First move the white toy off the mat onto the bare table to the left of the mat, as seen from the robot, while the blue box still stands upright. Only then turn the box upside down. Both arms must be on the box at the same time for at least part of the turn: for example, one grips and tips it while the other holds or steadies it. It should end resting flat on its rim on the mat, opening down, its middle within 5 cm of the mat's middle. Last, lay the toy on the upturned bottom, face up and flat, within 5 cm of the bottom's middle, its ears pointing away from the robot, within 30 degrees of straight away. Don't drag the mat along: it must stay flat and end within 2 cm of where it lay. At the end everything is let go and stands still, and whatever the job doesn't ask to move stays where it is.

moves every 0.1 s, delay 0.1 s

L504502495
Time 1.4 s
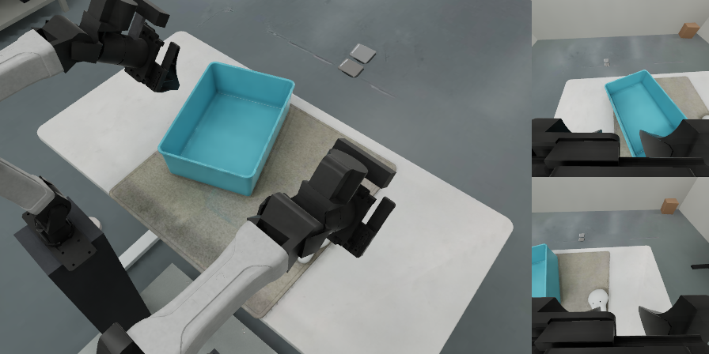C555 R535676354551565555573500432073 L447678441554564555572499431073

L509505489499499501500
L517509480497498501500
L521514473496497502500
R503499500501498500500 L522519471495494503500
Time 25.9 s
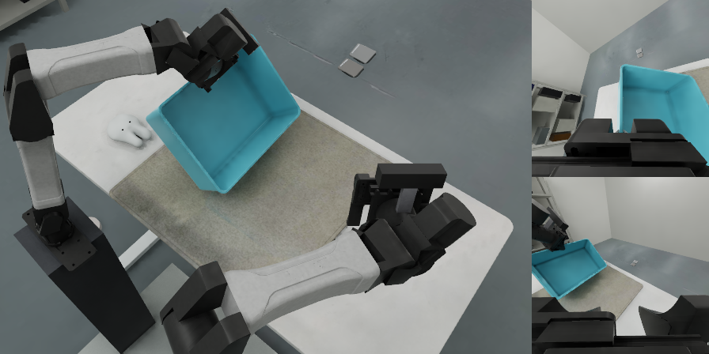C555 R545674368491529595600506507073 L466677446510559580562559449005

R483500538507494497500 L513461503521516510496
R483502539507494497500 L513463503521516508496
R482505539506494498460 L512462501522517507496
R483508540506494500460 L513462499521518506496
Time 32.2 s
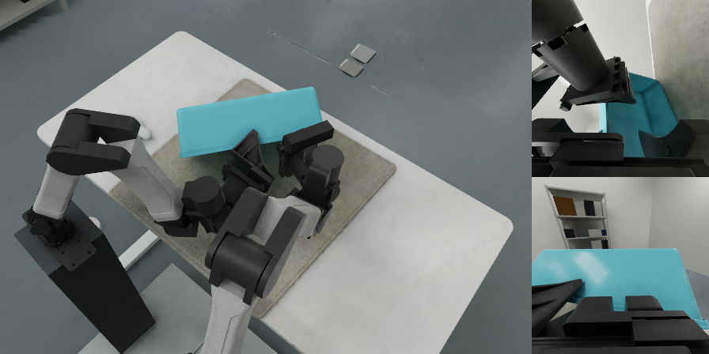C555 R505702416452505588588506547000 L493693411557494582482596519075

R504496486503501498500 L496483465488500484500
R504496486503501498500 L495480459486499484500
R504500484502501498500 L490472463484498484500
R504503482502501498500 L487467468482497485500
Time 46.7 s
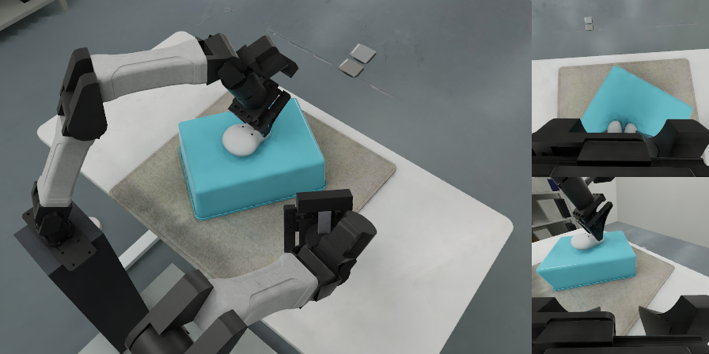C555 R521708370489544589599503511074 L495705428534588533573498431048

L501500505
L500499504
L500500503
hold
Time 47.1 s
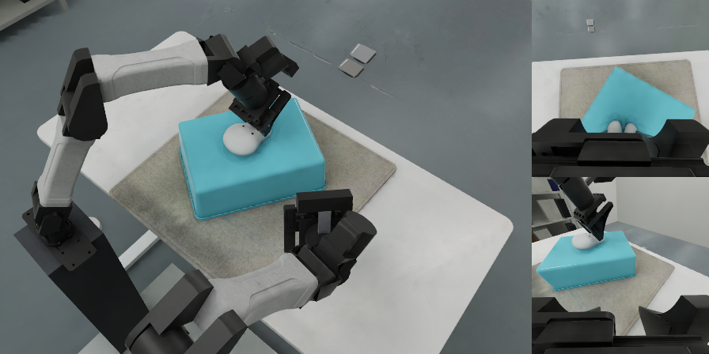C555 R521708370489544589599503511074 L495705429533588535573499432048

hold
hold
hold
L500499499500500500528
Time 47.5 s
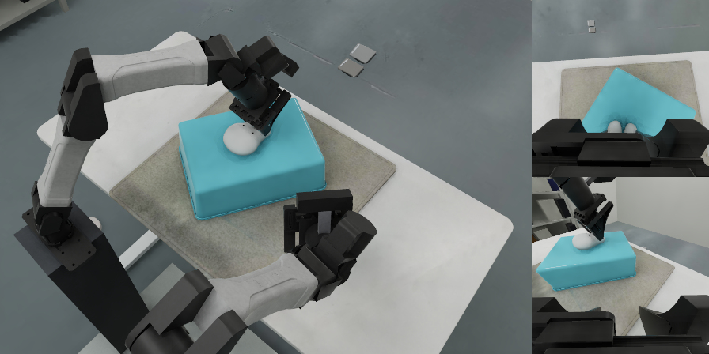C555 R521708370489544589599503511074 L495705429533587535573500432047

L500499499500500500528
L500499500500500500527
L500500500499500500507
hold
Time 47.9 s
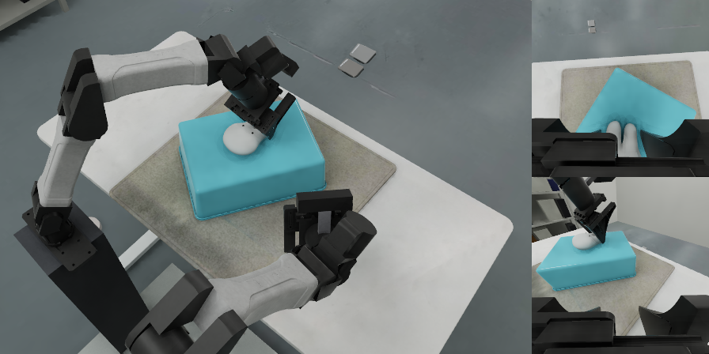C555 R521708370489544589599503511074 L495705429533587536573500432075

hold
L501498498
L500497498
L500497499
L498489498
L497481495
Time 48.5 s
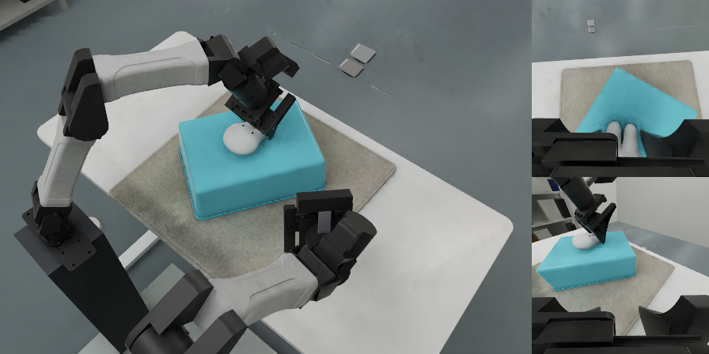C555 R521708370489544589599503511074 L496704429533587536573500432075

L493470493
L489465491
L479465489
L471468488
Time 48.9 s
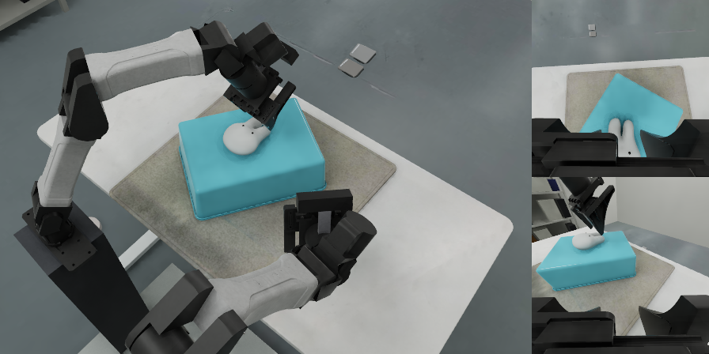C555 R521708370489544589599503511074 L495694429535586536573499432075

L465477489499500503500
L465478491
L469481493
L474486496
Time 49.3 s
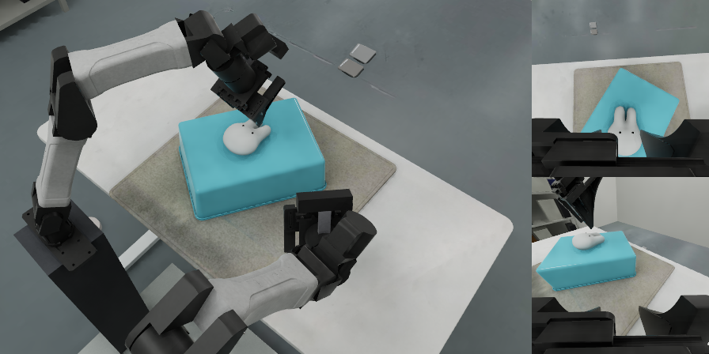C555 R521708370489544589599503511074 L488689426533587536573500432075

L479491498
L483494500
L485493500
L485492500
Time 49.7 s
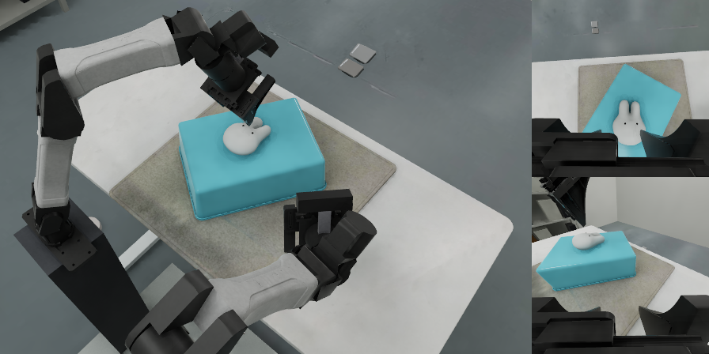C555 R521708370489544589599503511074 L484689425532588535574500432075

L484490499
L484489500
L486489500
L489491500
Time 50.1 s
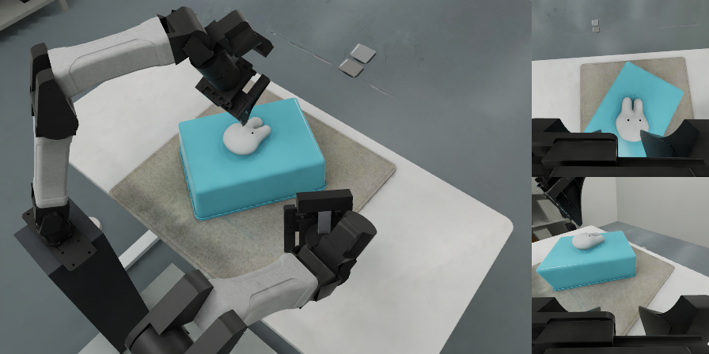C555 R521708370489544589599503511074 L481688425532588535574501432075

L492492500
L493493500
L494493500
L495493501
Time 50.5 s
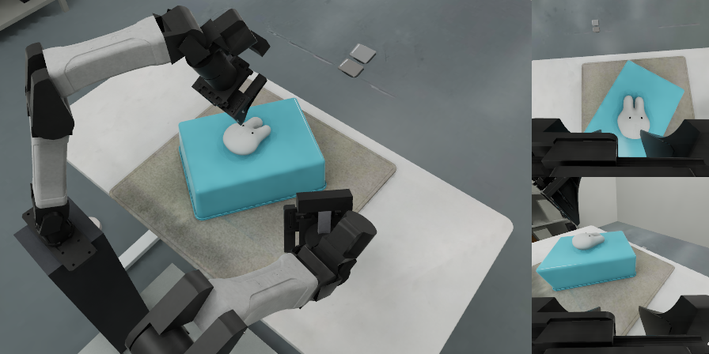C555 R521708370489544589599503511074 L479687425532588535573500432075

L498495501
hold
hold
L501502500
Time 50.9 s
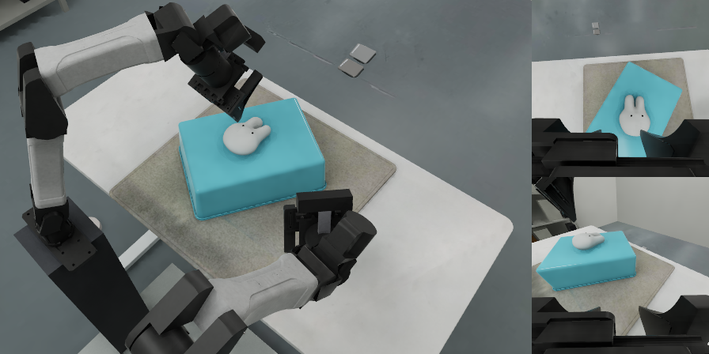C555 R521708370489544589599503511074 L479686425533587536573500432075

hold
hold
hold
hold
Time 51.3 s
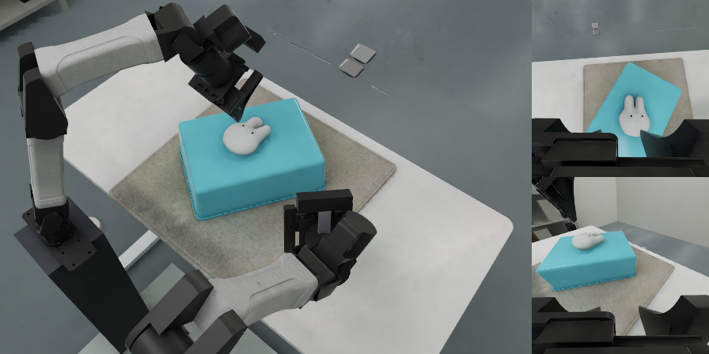C555 R521708370489544589599503511074 L479686425534587536573500432075

hold
hold
hold
hold
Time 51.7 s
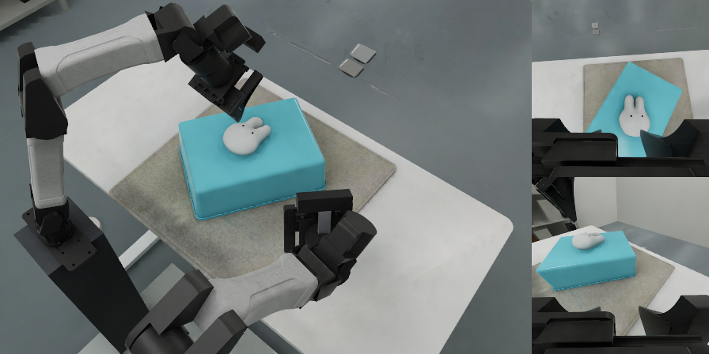C555 R521708370489544589599503511074 L479686425534587536573500432075

hold
hold
hold
hold
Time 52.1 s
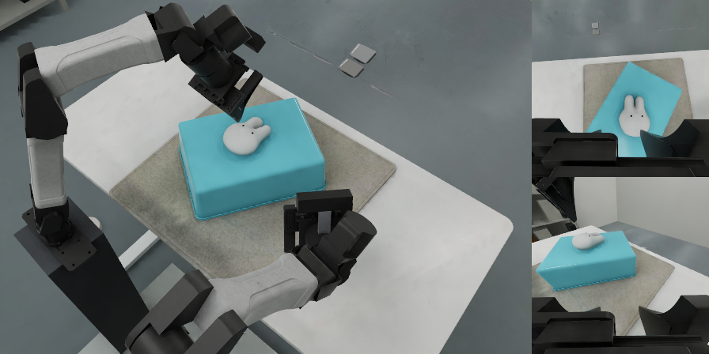C555 R521708370489544589599503511074 L479686425534587536573500432075

done
